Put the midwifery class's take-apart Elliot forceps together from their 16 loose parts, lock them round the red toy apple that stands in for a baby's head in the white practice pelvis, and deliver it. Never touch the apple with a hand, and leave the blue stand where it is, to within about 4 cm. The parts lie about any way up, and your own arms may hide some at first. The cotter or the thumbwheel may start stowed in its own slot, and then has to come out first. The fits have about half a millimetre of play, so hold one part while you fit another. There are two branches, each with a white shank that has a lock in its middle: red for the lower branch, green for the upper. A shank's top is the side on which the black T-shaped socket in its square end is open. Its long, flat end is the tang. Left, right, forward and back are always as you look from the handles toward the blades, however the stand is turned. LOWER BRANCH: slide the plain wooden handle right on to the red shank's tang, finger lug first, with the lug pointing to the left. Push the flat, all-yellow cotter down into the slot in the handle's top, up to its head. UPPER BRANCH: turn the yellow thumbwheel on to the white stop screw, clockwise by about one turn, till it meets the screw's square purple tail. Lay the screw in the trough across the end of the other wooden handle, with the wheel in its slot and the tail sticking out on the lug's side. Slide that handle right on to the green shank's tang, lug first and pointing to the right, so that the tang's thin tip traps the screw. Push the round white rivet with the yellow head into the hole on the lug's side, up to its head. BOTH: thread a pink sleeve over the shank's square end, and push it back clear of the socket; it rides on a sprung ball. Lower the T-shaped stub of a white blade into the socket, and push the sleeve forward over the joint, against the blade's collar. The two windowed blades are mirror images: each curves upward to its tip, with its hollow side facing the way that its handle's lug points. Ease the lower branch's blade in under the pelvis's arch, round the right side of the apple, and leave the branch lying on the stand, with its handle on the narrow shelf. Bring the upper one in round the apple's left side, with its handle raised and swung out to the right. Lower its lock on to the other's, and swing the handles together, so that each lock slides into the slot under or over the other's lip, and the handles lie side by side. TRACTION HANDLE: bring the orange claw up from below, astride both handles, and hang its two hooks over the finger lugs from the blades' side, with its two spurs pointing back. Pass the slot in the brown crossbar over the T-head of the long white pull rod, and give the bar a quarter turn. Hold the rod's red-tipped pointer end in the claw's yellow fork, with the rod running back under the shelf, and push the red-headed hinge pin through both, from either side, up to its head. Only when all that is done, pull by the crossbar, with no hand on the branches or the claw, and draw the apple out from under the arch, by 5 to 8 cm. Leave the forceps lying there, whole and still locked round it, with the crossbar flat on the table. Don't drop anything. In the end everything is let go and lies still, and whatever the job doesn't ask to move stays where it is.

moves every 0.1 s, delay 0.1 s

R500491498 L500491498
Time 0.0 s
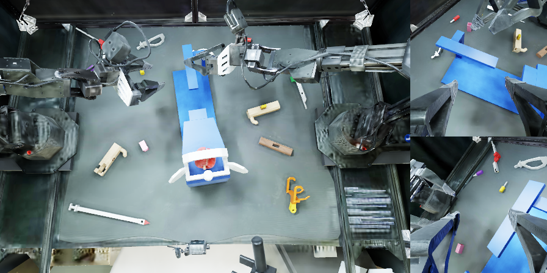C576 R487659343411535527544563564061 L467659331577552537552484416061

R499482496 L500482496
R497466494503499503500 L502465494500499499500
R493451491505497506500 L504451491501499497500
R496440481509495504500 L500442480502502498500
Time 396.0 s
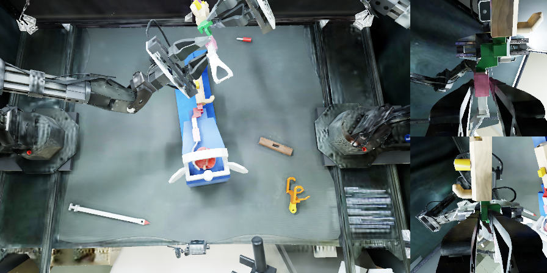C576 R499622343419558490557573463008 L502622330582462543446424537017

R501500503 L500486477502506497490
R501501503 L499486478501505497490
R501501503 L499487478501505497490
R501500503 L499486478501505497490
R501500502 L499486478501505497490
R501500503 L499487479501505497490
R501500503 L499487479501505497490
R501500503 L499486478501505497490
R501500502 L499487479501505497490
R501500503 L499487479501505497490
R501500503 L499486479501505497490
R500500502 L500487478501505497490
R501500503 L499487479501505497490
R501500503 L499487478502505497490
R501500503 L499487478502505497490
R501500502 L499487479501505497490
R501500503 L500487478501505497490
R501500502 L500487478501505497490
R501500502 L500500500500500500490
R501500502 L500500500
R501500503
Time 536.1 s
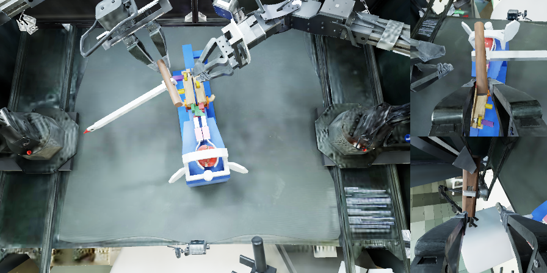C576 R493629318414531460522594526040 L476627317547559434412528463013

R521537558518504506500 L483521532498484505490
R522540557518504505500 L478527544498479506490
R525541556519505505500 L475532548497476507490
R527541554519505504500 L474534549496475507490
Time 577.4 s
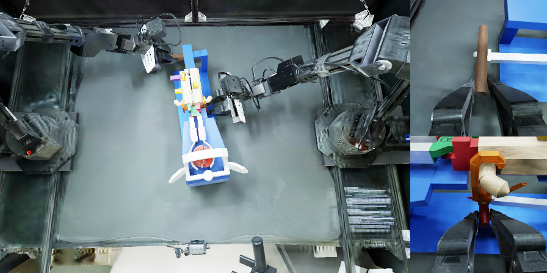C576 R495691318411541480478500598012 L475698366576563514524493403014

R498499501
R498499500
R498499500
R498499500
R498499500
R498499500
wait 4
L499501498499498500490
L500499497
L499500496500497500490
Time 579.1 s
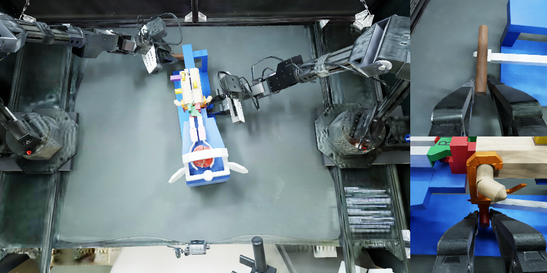C576 R494691318411541480479500598012 L475698367576563517527493404014

L498498501500498500490
L498498499
L499498497
L498499497
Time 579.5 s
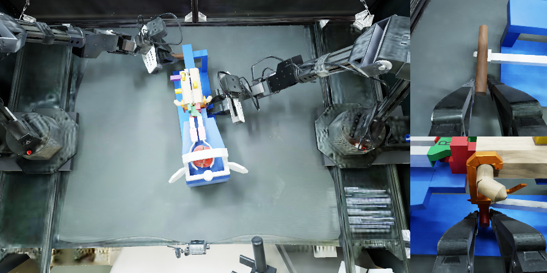C576 R494691318411541480479500598012 L475698367576563517527493404014

L498498498
L498497498
L498497498
L498497498
L498497498
L498498498
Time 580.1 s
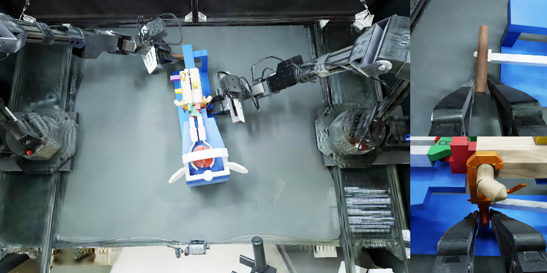C576 R494691318411541480478500598012 L475698367576563517528493404014

L499498499
hold
hold
hold
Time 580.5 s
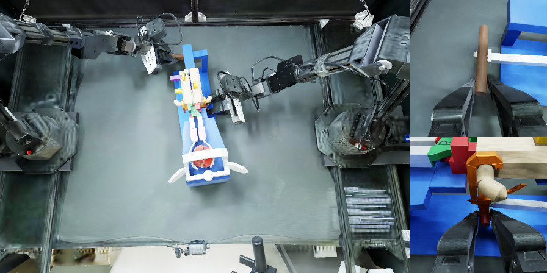C576 R494691318411541480478500598012 L475697366576563518528493404014

L500498500
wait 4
R501500500 L501500500
R502500500 L503500500
R504501500 L504500500
R505500501 L505500501500500499490
R506501501 L505501501
R506501501 L506501500
R507501502 L506502501499499499490
R507501503 L507502502
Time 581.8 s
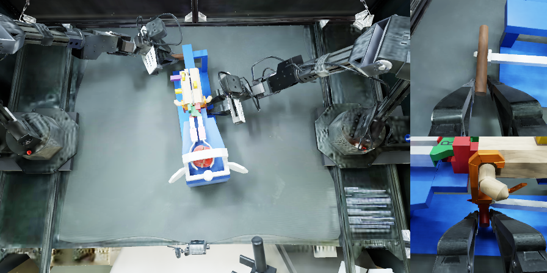C576 R494691318411540480478500598012 L475697366576562518528493404014

R507501504 L508503502500500498490
R508501503 L508503502
R507501503 L506504501
R506501503 L506503501
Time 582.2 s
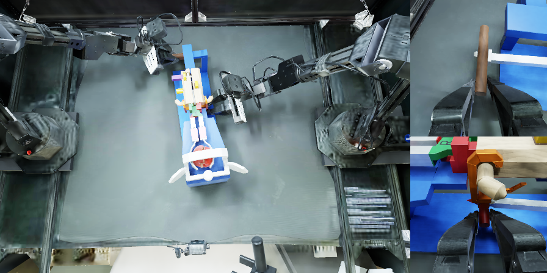C576 R495691318411540480478501598012 L476697366577561519529493405014

R506501503 L505504501
R505501502 L506503501
R505501502 L505504500
R505501502 L505504500
R505501502 L505504501
R505501502 L505504500
R505501502 L504504500
R504502502 L504504500
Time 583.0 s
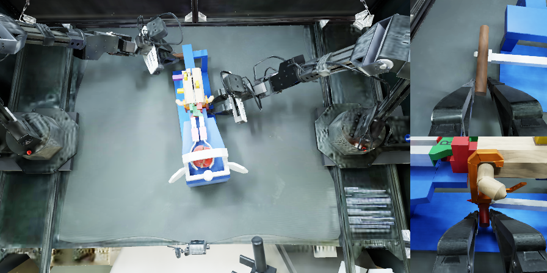C576 R496691318411540480478501598012 L476697366577561519529493405014

R503502503 L505504501
R502501502 L505504501
R502502502 L504505501
R502501501 L503505500
R502501501 L503504501
R501501501 L504505501
R501501502 L504505500
R501501501 L504504501
R501501502 L503504501
R501501502 L503505500
R501501502 L503505500
L503505500
R501501501 L503505500
R500501501 L502505500
R499502501500500501490 L501504500
R498503501 L499503500
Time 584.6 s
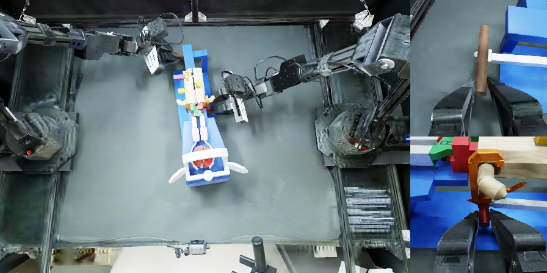C576 R496691318411540480478500598012 L477697367577561519529493405014

R498504500500500502490 L498503500
R498504500 L497503500
R498505500 L497502499
R498504500 L497502498
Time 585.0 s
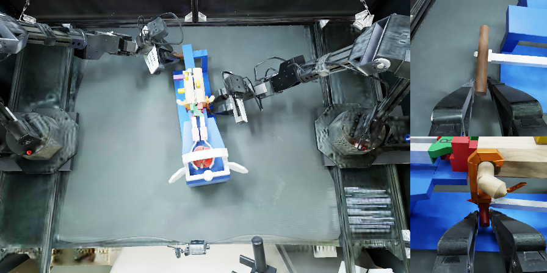C576 R496691319410538480478499598012 L477697367577561519529493404014

R499504499 L498502498
R499504499 L497503498
R499504499 L498502498
R499504500 L497503498
R499504499 L498503497
R499503500 L498503497
R500504500 L497503498
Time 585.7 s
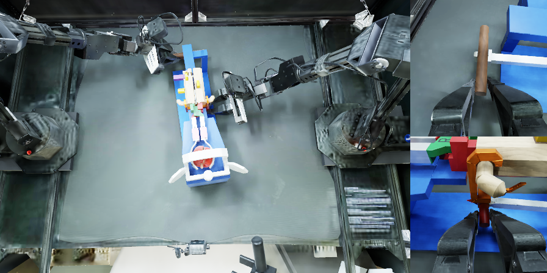C576 R496691319410538480478500598012 L477697367577561519529493404014

R499503500 L497503498
R499503500 L497503498
R499503500 L498502498
R500504500 L498502498
R499503499 L498503497
R499503499 L498503497
R499503500 L498503497
R499502500 L497503498
R499503500 L498502498
R500503500 L498502498
R500502499 L498502498
R500502499 L498503497
R500502499 L498502498
R500503499 L498503498
R499503500 L498503498
R499502500 L498503498499502501490
R500502499 L498503498
R500502499 L499502498
R500502500
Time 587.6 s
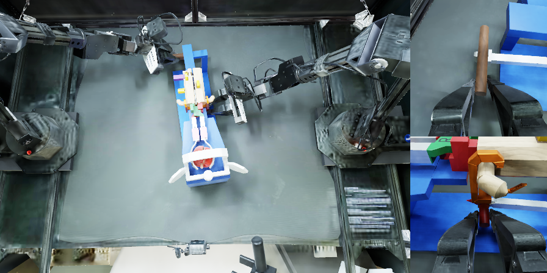C576 R496692318410538480478500598012 L476697367577561518528493404014

R500502501
R500502501
R500502501
R500502501
R500502501
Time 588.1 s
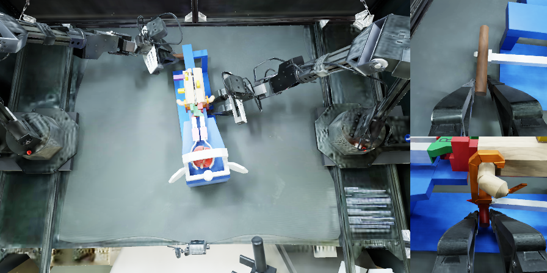C576 R495692318410538480478500598012 L476697367577561518528493404014

hold
R500502500
hold
R500501500499500500518
R500501500500500500518
R501500500500500500514
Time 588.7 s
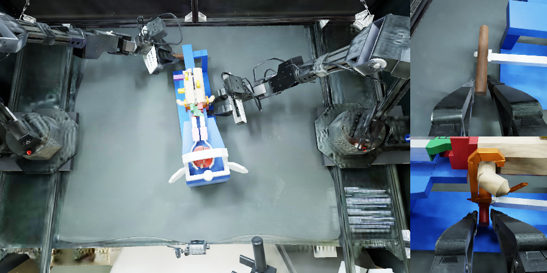C576 R496693318410539479478500597027 L476698367577561517527493404014

R500497501
R499496500
R499497501
R499496501
R499496501
R499496501
R499496501
R499495501
R499496501
R499496501
R499496500
R499496501
R499496501
R499496501
R499496501
R499496501
R499496500
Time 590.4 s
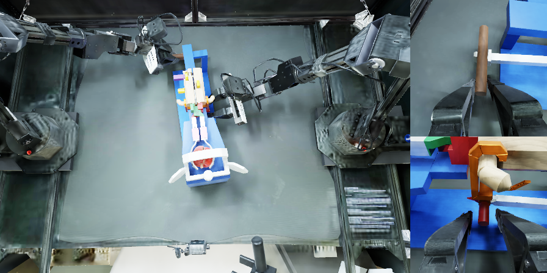C576 R496693318410539479478500597028 L476698367577561517527493404014

R500497500
R500498500
R500497501
R500498500
R500498500
R499497500
R500497500
R500498500
R500498501
R500498500
R509498502
R518498504500500502500
R526499509499501503500
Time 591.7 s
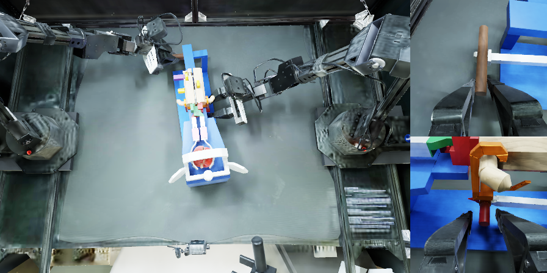C576 R498693318410538479477500597028 L476698367577561517527493404014

R530499512499501504500
R530499515499501506500
R529501516499500507500
R526504516498500508500
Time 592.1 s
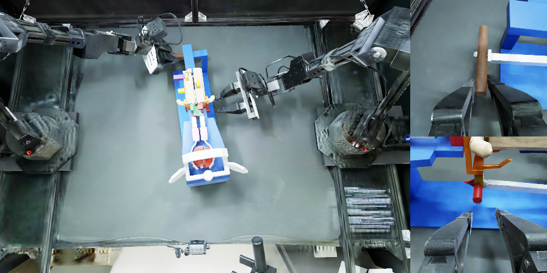C576 R506692323408533479478499597028 L476698367577561517527493404014

R523505516498500508500
R515504509498500505500
R508503502
R504502497
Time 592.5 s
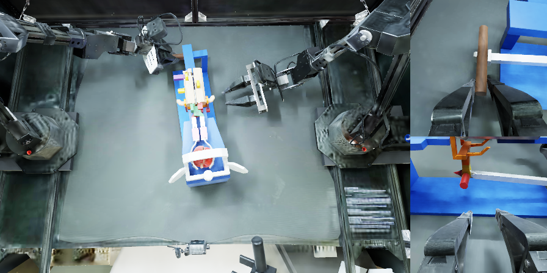C576 R512693329405524480478498598028 L476698367577561517527493404014

R503503497
R503503496
R503503497
R503502497
R503503497
R502502496
R503502497
R503503497
R503503497
R503503497
R503503497
R503502497 L498501504500500499490
R502502497 L497502507500499498490
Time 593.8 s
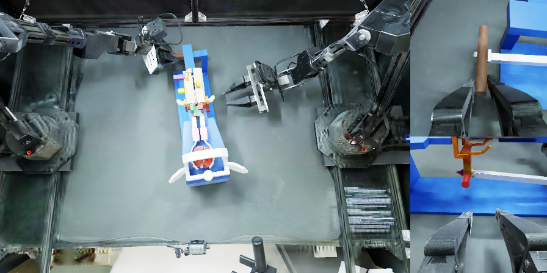C576 R512693328405524479478498598028 L476698367577561517527493404014

R501501498 L496503510
L495503513499497498490
L495503513499498498490
L495503512499498498490
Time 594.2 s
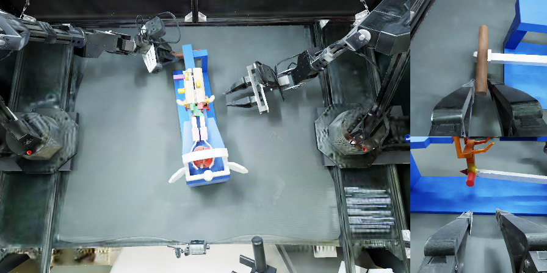C576 R512694328405525479478499598028 L475699368578560517528491404014

L495502513
L495502513499497498490
L495503513
L495503514
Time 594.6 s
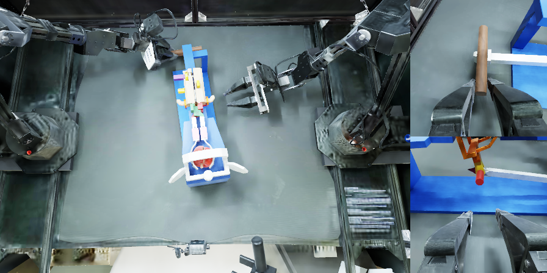C576 R513694328405525479478499598028 L474699371579558518529490405014

L495502512
L494501511
L494500510500497499490
L494501509
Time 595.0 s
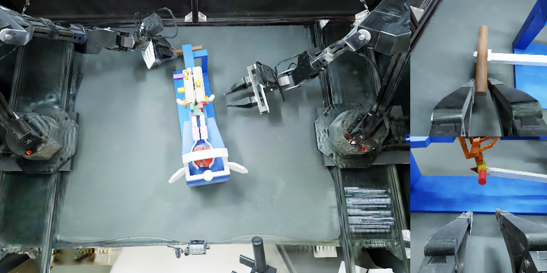C576 R513694328405525479478499598028 L475700372580557517528489405014

L494501509500497500490
L493501509500497501490
L493501508
L494501507
L494501507
L494501507
L495500507
L494500508
L495500507
L495500506
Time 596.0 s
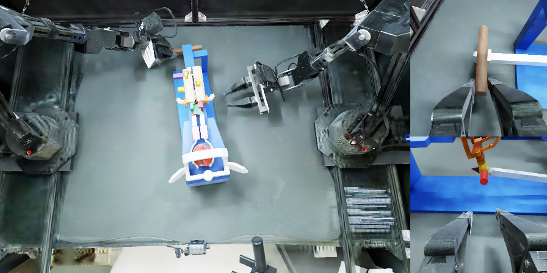C576 R513694328405525479478499598028 L474700373580557518529489405014

L496500506
L495500506
L495500506
L495500506
L496499507
L495500506
L496500506
L497500504
L498500503
L498500502
